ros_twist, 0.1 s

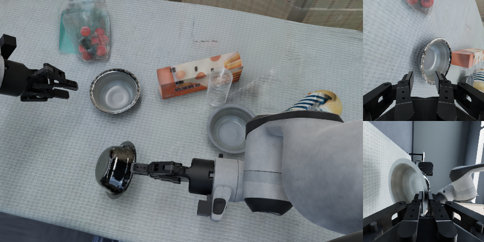R 337 130 125, -14 99 -2, -6 1 100, 7. L 483 375 102, 34 -59 -73, 37 -63 68, 36. Camera 206 4 785, 37 10 -92, 26 -96 0

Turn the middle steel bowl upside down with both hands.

right_twist: {linear: {x: -0.001, y: 0.004, z: 0.004}, angular: {x: 0.00, y: 0.00, z: 0.00}}
right_gripper: {position: 0.000}
left_twist: {linear: {x: -0.011, y: -0.008, z: 0.011}, angular: {x: -0.01, y: 0.03, z: -0.05}}
left_gripper: {position: 0.036}
